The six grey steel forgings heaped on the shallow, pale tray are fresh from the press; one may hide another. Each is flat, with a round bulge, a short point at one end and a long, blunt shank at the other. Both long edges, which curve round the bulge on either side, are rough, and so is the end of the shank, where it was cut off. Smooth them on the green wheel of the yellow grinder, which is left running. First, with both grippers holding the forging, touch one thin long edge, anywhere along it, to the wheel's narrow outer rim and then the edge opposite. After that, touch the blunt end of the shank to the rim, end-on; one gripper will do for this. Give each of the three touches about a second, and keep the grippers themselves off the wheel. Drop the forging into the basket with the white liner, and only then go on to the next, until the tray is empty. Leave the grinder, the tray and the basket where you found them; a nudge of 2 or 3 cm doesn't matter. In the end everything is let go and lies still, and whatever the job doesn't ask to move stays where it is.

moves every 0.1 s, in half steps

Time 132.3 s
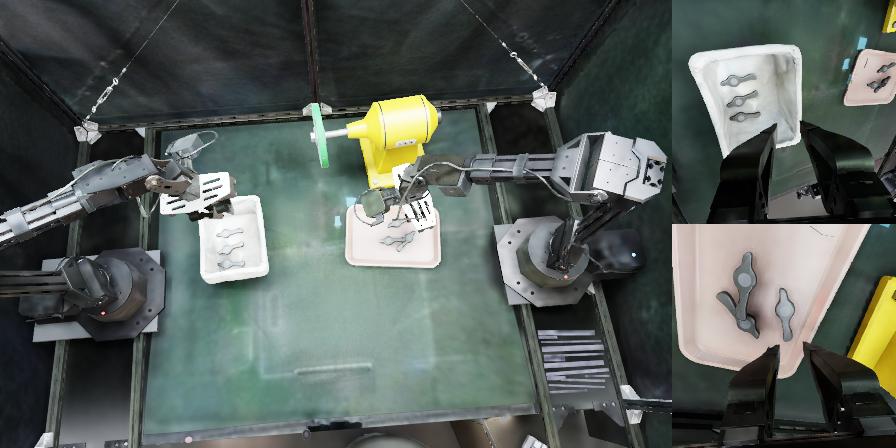C571 R540753343501600499468501595024 L443721330533594506593466515022

R504520496500506500500 L526474518505498470500
R504518498500506500500 L528480519503498470500
R502518496500506500500 L532482521503498470500
R502518498 L534484523503496470500
R502520498 L536484523503496472500
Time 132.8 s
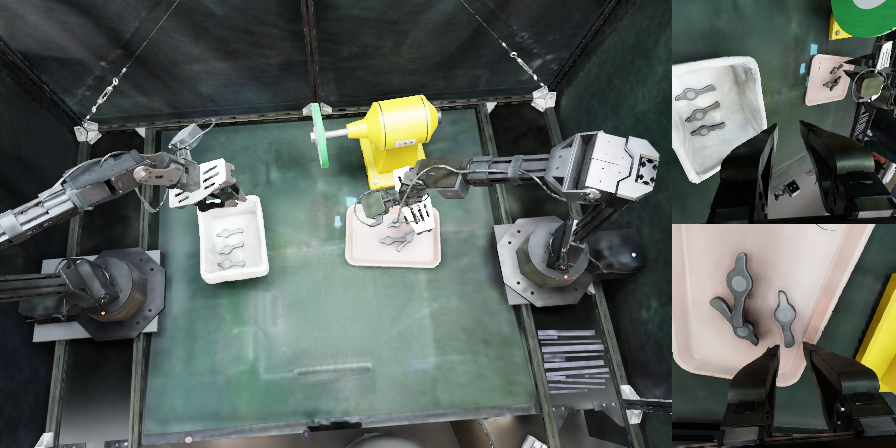C571 R541757343500600499471501596024 L452713335557582510581443513022

R502520498 L534488523503498472500
R502518498 L532490523501498472500
R502512498 L519500516500496482500
R502508498 L515500513500496482500
R502506498 L515500511500498480500
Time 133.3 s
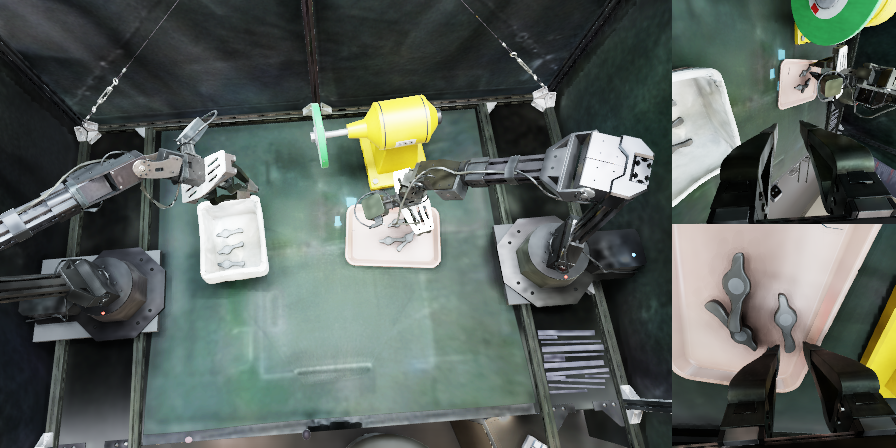C571 R541759343500600499471501596024 L458710338571570511569429511022

R500506498 L513500511500496482500
R500506498 L509504513499496484500
R500506498 L509502509500496482500
R500506498 L507502511500496482500
R500506498 L507502511500496478500
